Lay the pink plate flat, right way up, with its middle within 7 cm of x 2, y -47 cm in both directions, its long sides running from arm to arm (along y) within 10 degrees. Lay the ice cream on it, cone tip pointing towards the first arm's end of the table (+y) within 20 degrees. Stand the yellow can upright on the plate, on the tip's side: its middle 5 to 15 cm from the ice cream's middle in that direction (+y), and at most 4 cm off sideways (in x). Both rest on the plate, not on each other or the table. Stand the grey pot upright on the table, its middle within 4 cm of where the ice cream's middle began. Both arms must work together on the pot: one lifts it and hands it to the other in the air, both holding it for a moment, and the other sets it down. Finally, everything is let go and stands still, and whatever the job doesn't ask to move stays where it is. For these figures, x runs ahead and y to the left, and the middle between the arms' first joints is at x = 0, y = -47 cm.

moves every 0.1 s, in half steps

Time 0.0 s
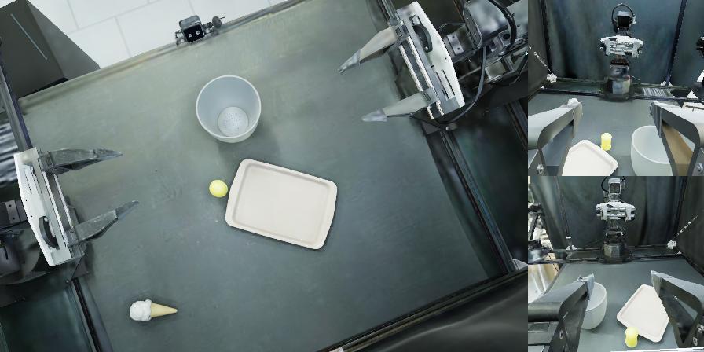C584 R452613263592499538538501408064 L526611290409498459540506409065

R504514501499500509500 L499510492497498490500
R510528500494502518500 L499520484495496479500
R517546500493504530500 L498532472492492467495
R524550500491504536500 L497532463488492459495
R526550502490504540500 L495534459489492455494
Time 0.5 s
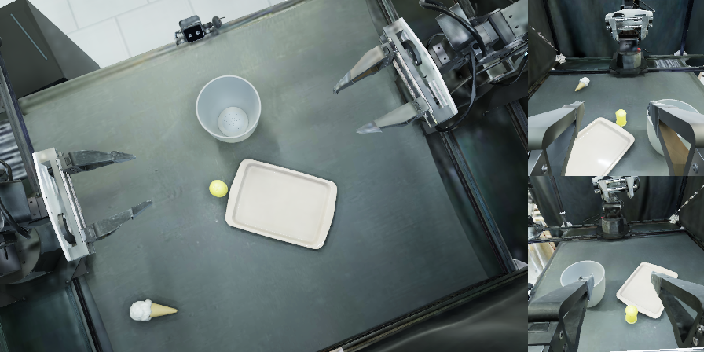C584 R454623263591520537537503407064 L526619286412518456543493410060

R527552500489506542500 L495534459488494452500
R530552497490508540500 L496534458490498453495
R531554495492508541500 L496534458490500453500
R531552495490510540500 L495532456494502454495
R531552495489510542500 L495532456496504455500
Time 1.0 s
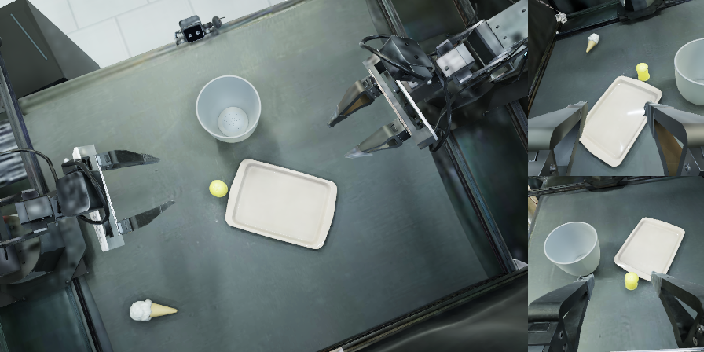C584 R458637264581550532533508406064 L526630279423545454536471411054

R531550495486508539500 L495532456500506456495
R530550497487508538500 L495534459502508457500
R530550497487510538500 L496534458503510458495
R532548496487512538500 L493532458505514459500
R534548498486512537500 L495532456507516460495
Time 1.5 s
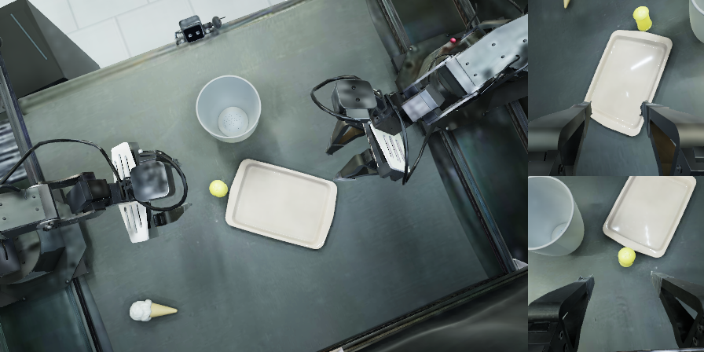C584 R463653263558579519523506403064 L526643269445575463511463408046

R534548498486512537500 L495532456508516461500
R537540500487510535500 L492532457510516463495
R539536501488508533500 L493530455510518463500
R536524499491508526500 L493530458513520465495
R534512498494508518500 L493526458514520468500
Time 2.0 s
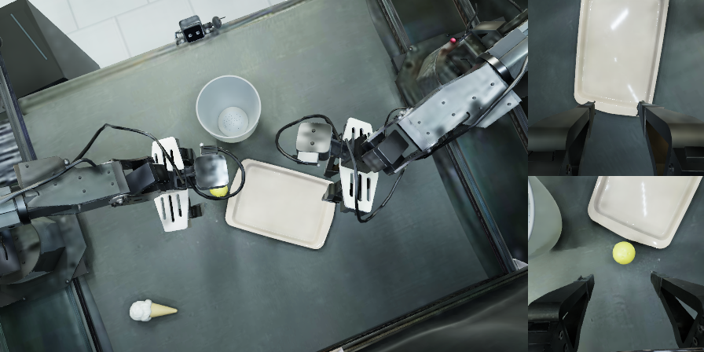C584 R468664264536593508518501402064 L525654262466591477487471405039

R530502497496508512500 L493516465511514478500
R526496494497506508500 L494506471508512486500
R521490495 L494498478504508491500
R516484495 L494492481504506495500
R515482496501504496500 L495486486
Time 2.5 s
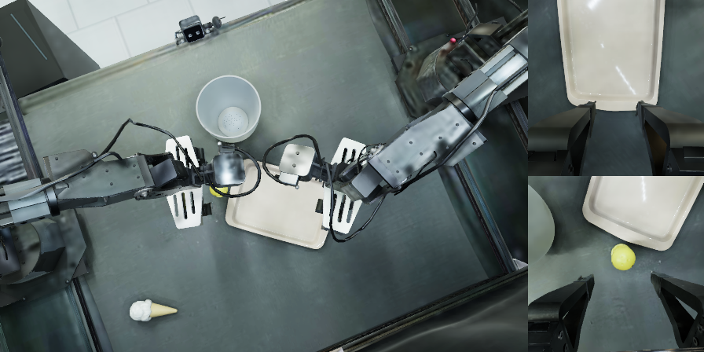C584 R470667264528596504516500401064 L525661257480597489473483405038

R514482495502504494500 L494480491
R514482495502504494500 L494478491496498505500
R514482495502502494500 L491476491496498505500
R512482497502502494500 L493476492496498505500
R514482495502502494500 L493476492496498505500
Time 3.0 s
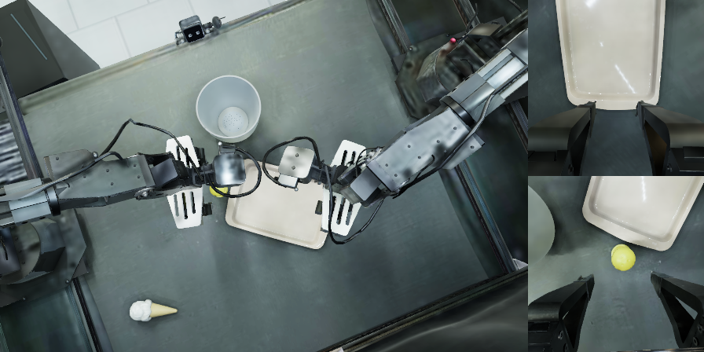C584 R470667264528596504515500401064 L526661257480597489473484405038

R514482495502502494500 L492476494496498505500
R512482494502504494500 L494476495496498505500
R512482494502502494500 L494478495495500506500
R512482494502502494500 L492478494495500506500
R512482494 L492478494495500506500
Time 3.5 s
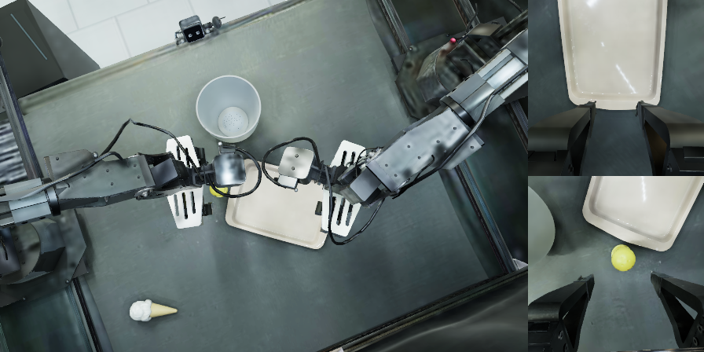C584 R470667264528596504515500401064 L525661257480597489473484405038

R512482494 L494478495496498505500
R512482494501504496500 L495478496498498506500
R512482494 L494478498498500506500
R512482494502502494500 L494478495496500505500
R514482495502502494500 L495478494496500505500
R514482495502502494500 L494476495496498505500
R512482497 L494476495496498505500
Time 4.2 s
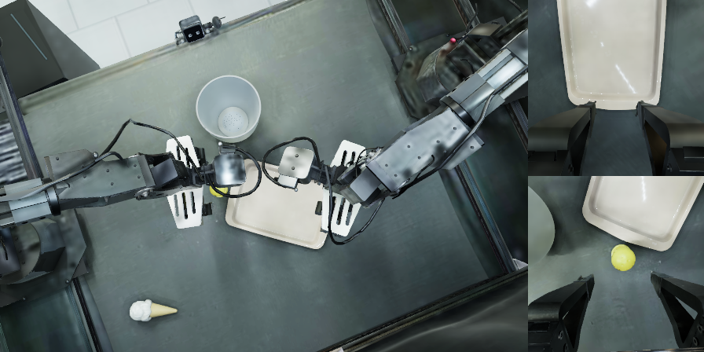C584 R470667264528596504515500401064 L525661257480597489473484405038

R519496494502502494500 L494478495496500505500
R525510493502502494500 L494478495495500506500
R530528492 L494478495496500505500
R531538491 L494478495496498505500
R526536492 L494478495496498505500
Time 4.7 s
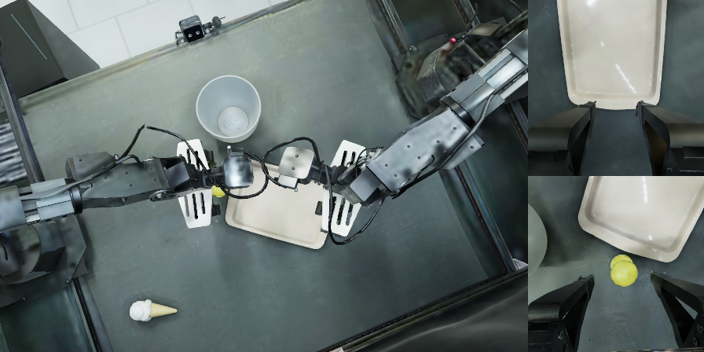C584 R474674264529596505515500401064 L526661257481597489473484405038

R520532493 L492478497498500506500
R513520492 L491476496497500508500
R509512491 L494478495496498505500
R509500491500502497460 L495476494496498505500
R507492490500504497460 L494478495496500505500
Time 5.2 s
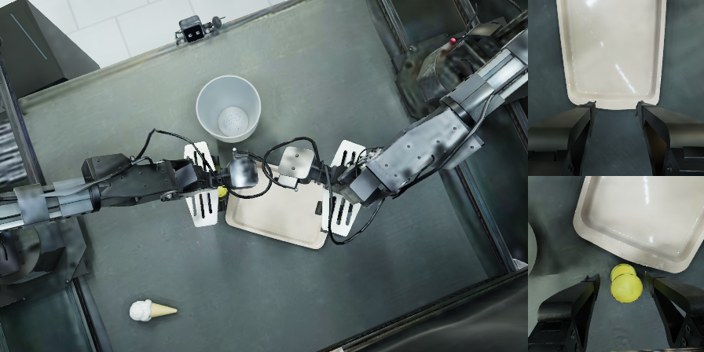C584 R475680265529596505516500401041 L526661257481597489473484405038

R507490490501504498460 L494478495496500505500
R506488492502504497468 L494478495495498506500
R507488490500502497473 L492478494495498506500
R507488490500502497473 L492478497498500506500
R506488492500502497473 L494478498
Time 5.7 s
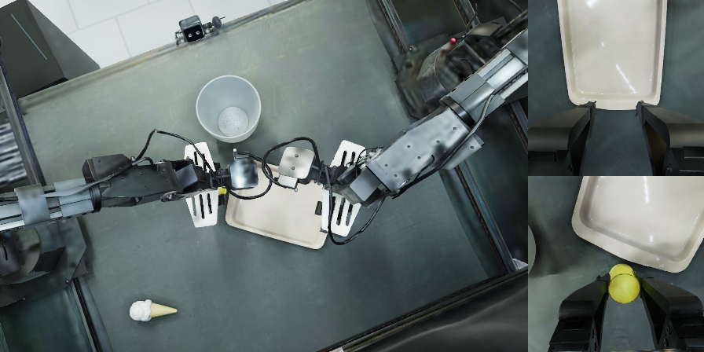C584 R475680265529596505515500401027 L525661257480597489473484405038

R506470492 L495478496498498506500
R508454493 L495478494496498505500
R508432493 L495478494496498505500
R515412496503502492490 L495478494496498505500
R518408499504502491490 L494478495496498505500
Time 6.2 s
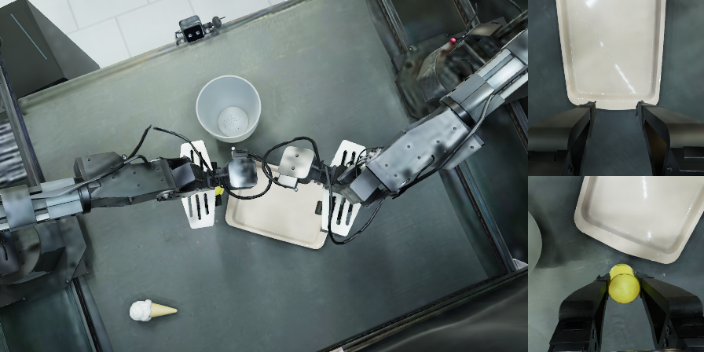C584 R474673264526596504515500401027 L526661257481597489473484405038

R517414497504502491490 L494478495495498506500
R516438495501502491490 L494478495495500506500
R515456493501502491490 L494476495496500505500
R515466496501502491490 L495478496
R515466496501502491490 L495478496498498506500
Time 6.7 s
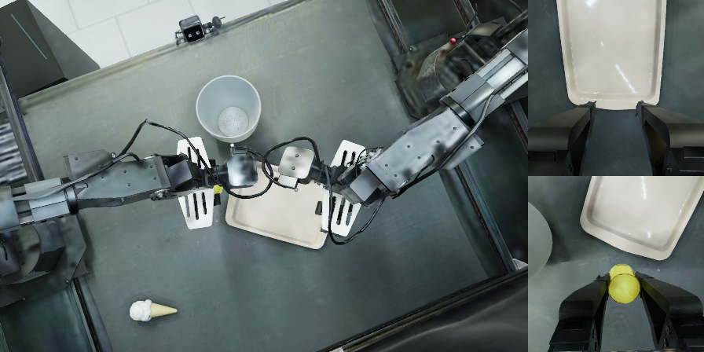C584 R474668264526596504515500401027 L526661257481597489473484405038

R516468495501502491490 L494478495498498506500
R515468496503502492490 L494478495496498505500
R515470496503502492490 L494478495496498505500
R515470496503502490490 L494478495495500506500
R516470495501502491490 L494478495495500506500
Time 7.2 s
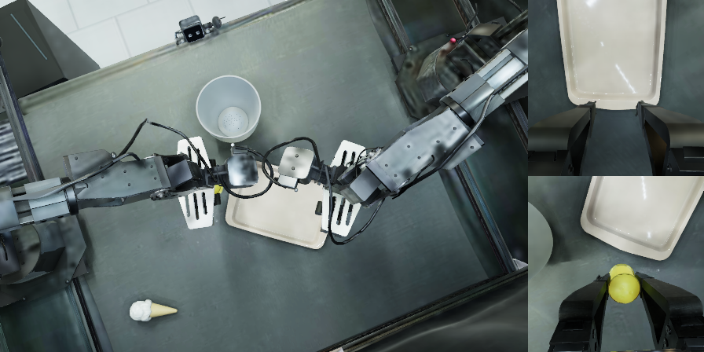C584 R474668264526596504515500401027 L525661257480597489473484405038

R515470496501502491490 L494476495495498506500
R514470495501502491490 L495478496498498506500
R515470496501502491490 L495478496
R512470497503502492490 L495478496
R514470498503502492490 L495478494496500505500
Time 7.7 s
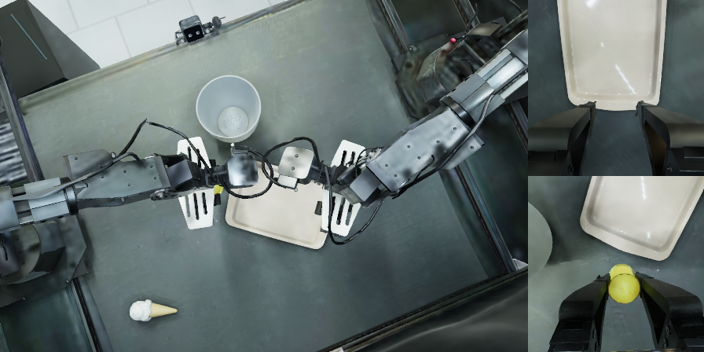C584 R474668264526596504515500401027 L525661257480597489473484405038

R515470496501502491490 L495478496496500505500
R514470495501502491490 L495478496496500505500
R515470496503502490490 L495476494496500505500
R515470496504502491490 L495478496496500505500
R514472498503502492490 L495478494496498505500
R512472497503502492490 L495478494496498505500
R514470495501502491490 L492476494495500506500
R514472495501502491490 L495478494495500506500
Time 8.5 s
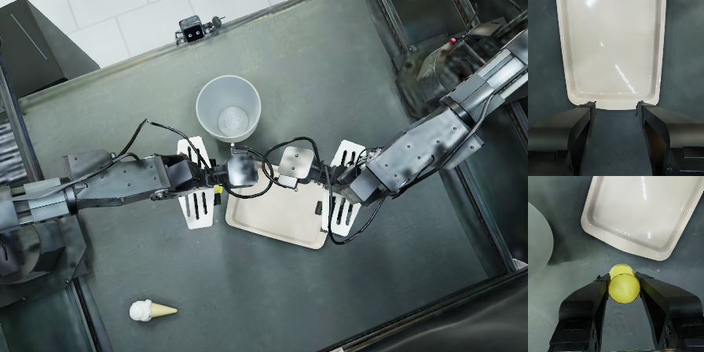C584 R474668264526596504515500401027 L525661257480597489473484405038

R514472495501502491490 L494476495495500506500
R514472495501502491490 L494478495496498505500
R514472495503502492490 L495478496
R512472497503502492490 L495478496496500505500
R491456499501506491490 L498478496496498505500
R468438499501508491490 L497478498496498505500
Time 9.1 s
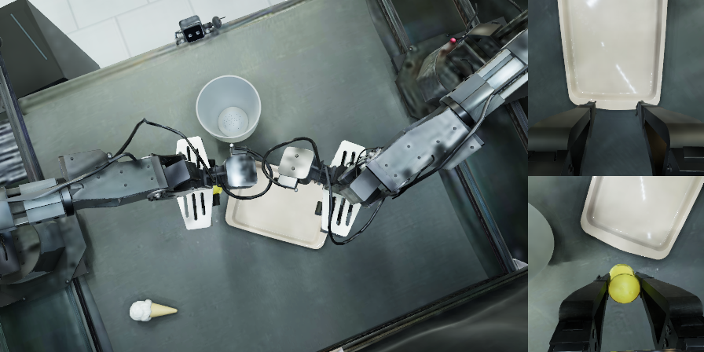C584 R473665264527596504513500401027 L525661257480597489473483405038

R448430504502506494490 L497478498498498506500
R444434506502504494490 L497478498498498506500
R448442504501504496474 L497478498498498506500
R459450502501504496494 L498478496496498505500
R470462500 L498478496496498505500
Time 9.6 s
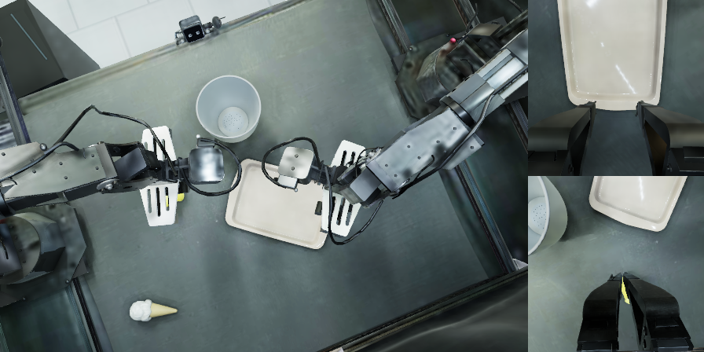C584 R463656265528596503511500401000 L525661257480597489473484405038

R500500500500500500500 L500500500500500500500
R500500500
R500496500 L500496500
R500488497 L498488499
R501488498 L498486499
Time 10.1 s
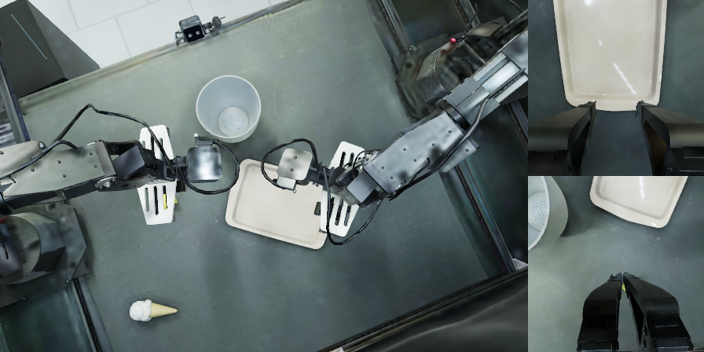C584 R462657266527596503511500401000 L526663257482598490473485405038

R501490498 L498486499
R501488498 L498486499
R501488498 L498484499
R501488498 L482488484504500498500
R501488498 L464488468511500491500
R501488498 L448492452519500487500
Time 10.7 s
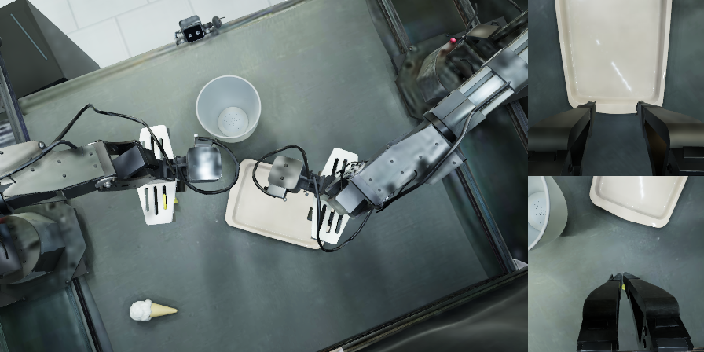C584 R462656266527596503511500401000 L522663254486599495472491404038

R501490498 L441492445522498487500
R501492498 L444492444519498487500
R501492498 L446494448519498487500
R501492498 L450498456518500489500
R501492498 L457498461515498489500
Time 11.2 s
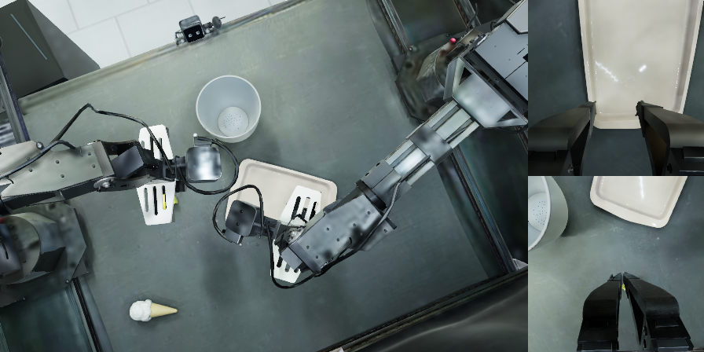C584 R462656266527596503511500401000 L511666244499599512473511404038

R501492498 L465494467510498493500
R501492498 L476488475507498498500
R501494498 L481488481506498499500
R501496498 L484488481504498498500
L483490483504498498500
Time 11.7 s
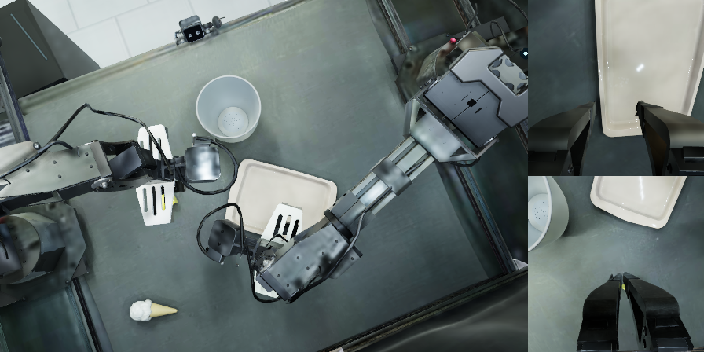C584 R462655266528596503511500401000 L507669239505598519474519405038

L485486484
L485486487502498501500
L483484485502498501500
L486488485503498500500
L489482487
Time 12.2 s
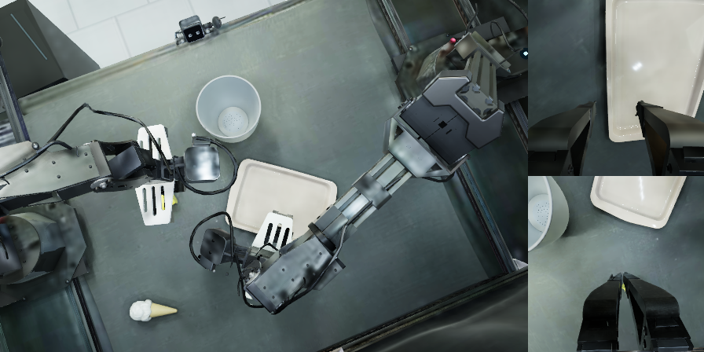C584 R462655266528596503511500401000 L505671238508597522475524406038

L494478491
L495476494
L496476492
L495476494
L496476495
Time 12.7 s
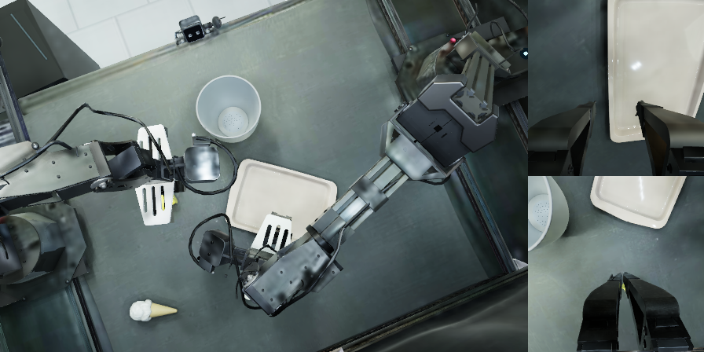C584 R462655266528596503511500401000 L504671237508597523476524406038

L495476496
L496478495
L496476495
L496476495
L496476495
L496476495
L495476496
L498478496
L498480496
L498480496
L497480498
L498480496
L498480496
L497480498
L497480498
L497480498
L497480498
L497482498
L496496499
L497510500
L501530506
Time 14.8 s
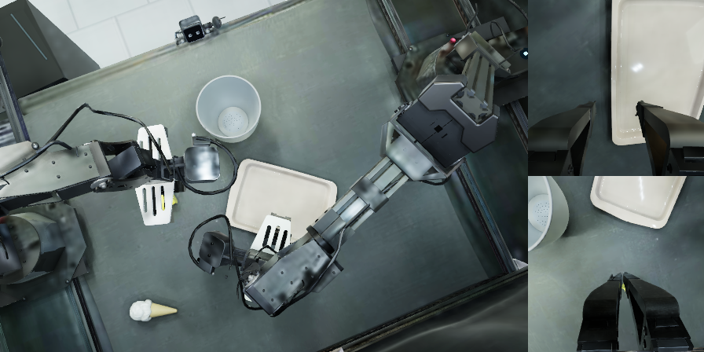C584 R462655266528596503511500401000 L504673237507597522476523406038

L502542507
L501540508
L502536507
L501524508
L500518507
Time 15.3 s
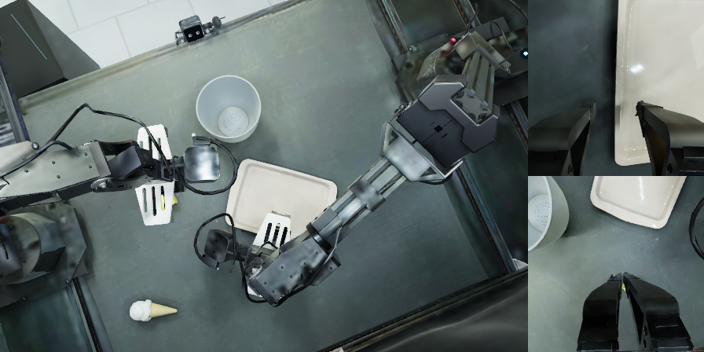C584 R462655266528596503511500401000 L504681237506598521477522405038

L500518507
L501526506
L501524506501504498481
L500520507503504500481
L500510507500504500470
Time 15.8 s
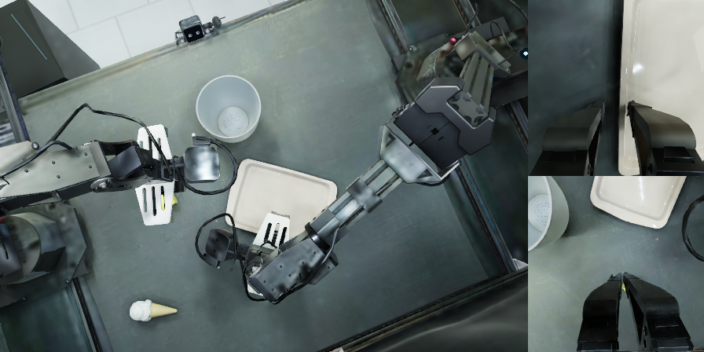C584 R462655266528596503511500401000 L504684237506598522476522405015

L500508510501502498479
L500500500500500500491
L500500500500500500492
L500500500500500500492
L500500500500500500492
L502490501
L500476500
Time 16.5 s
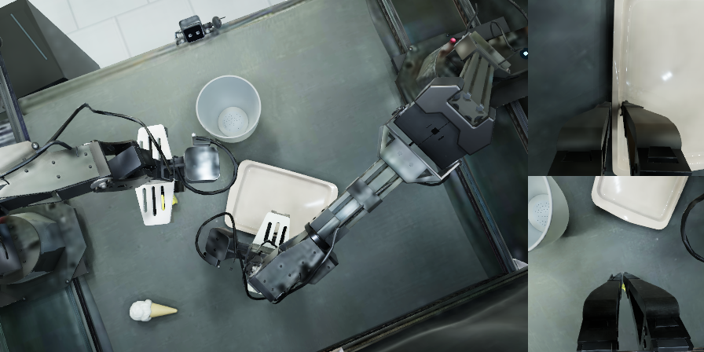C584 R462655266528596503511500401000 L504684238506597522476523406007

L500458500501502498492
L500442497
L500432497
L497428498497502500494
L496428495
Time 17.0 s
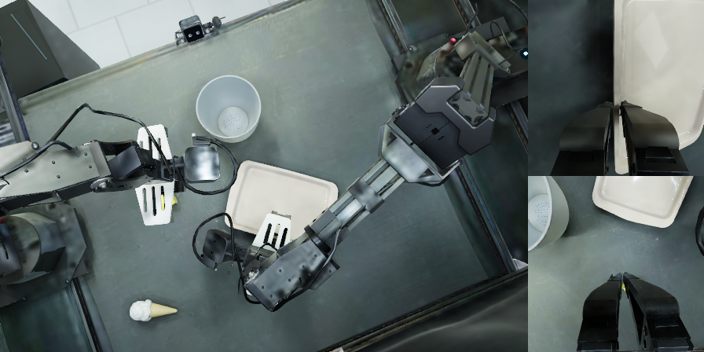C584 R462655266528596503511500401000 L505676238509597525476526406006

L495432496
L495446496
L495460496
L495468496
L495470496
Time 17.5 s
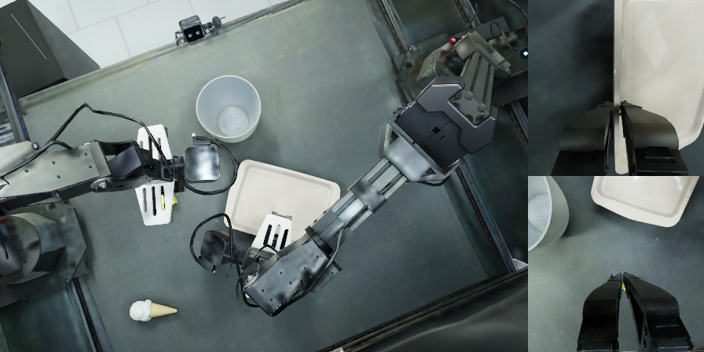C584 R462655266528596503511500401000 L505672238509596525476526406005

L495470496
L494468498
L494470498
L494470498
L495470496495502504495
L494472498
L494476498
L496478499
L494482501
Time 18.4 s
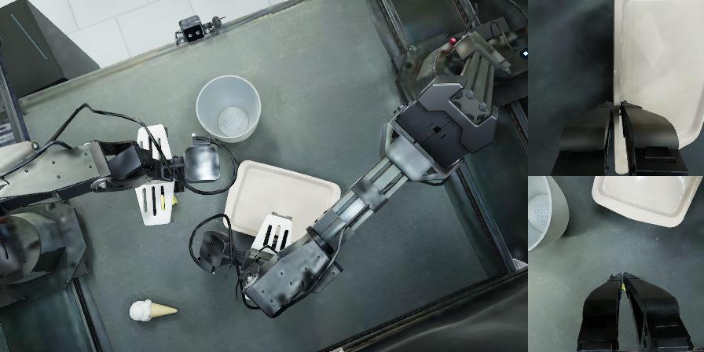C584 R462655266528596503511500401000 L505671237509597524476525406005

L494482501
L494482501
L494482501
L494482501
L494482501
L497486500
L498490499
L497496500
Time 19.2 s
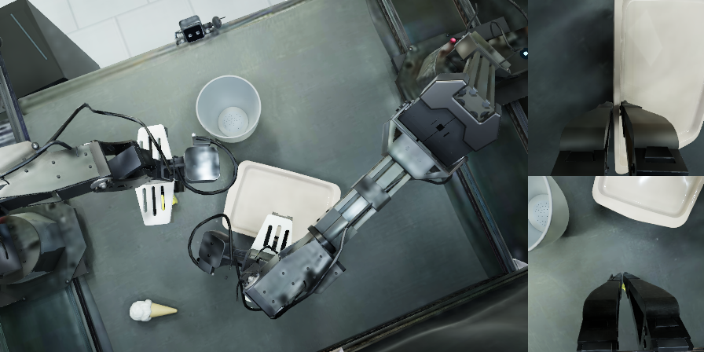C584 R462655266528596503511500401000 L504669237508597523476524406005

hold
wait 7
R495502496504514501514 L496502509503488502495
R492504494512528501507 L495508516505476504495
R484508491518546503506 L494516525511460505495
R478512486521560505500 L494524532515450506495
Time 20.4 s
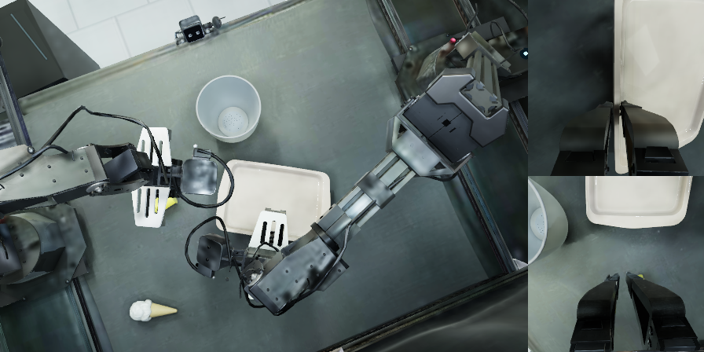C584 R461655266529596505495507400006 L503669240503597525487525404005

R475514484524566508509 L496528536518444506495
R475514484524568508507 L498528533521442505495
R473516483526568509511 L499534529523446502495
R475516484524566508508 L501538526523450502495
R473516483525568510511 L504548518519464501495
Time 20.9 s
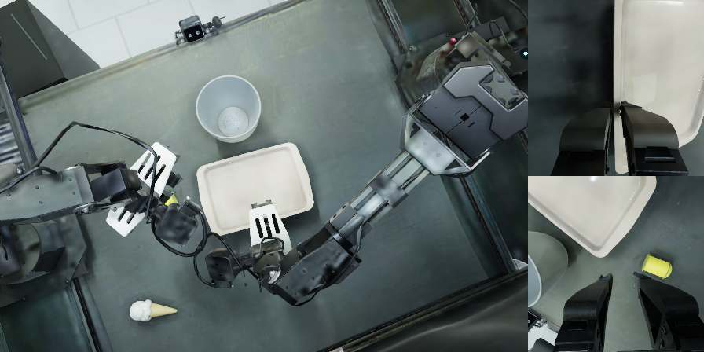C584 R456656263527596509440524424024 L500675248486592536527539412005

R475516484525568510507 L503554512514476501495
R473516483523568512510 L505552506508486499495
R473516483523568512507 L509554504507494498495
R473518483523568512511 L512550504508496496495
R473518483523566512508 L514546505508498496495
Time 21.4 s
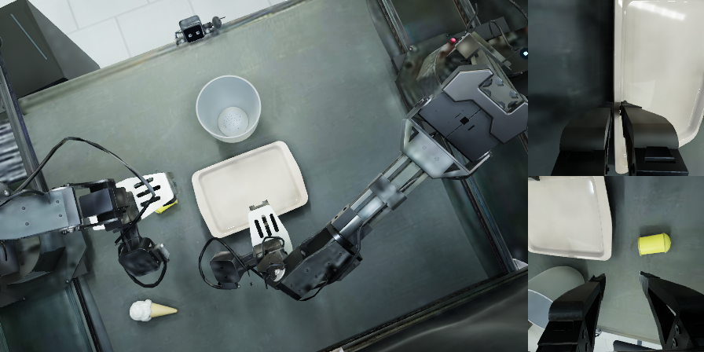C584 R452658260526596513409529472040 L499680248481591537533541415005

R472520484524566515510 L515540503506498495495
R472520484523566517506 L514538505506498495495
R473522486524566518505 L514530505506498495521
R475526487524566518500 L514526505506498495521
R475530487523568519500 L514526505506498495515
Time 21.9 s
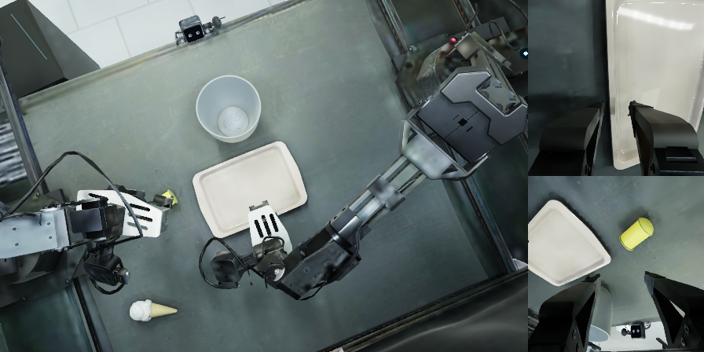C584 R448660258525595518406519528049 L499681248481591537533541415024

R475530487523568519500 L514526505506498495500
R475530490521564518500 L512526504505498496500
R477528488520560520500 L514526505505498496500
R479526492517548517500 L512526504505498496500
R481524491512536514500 L512524504505498496500
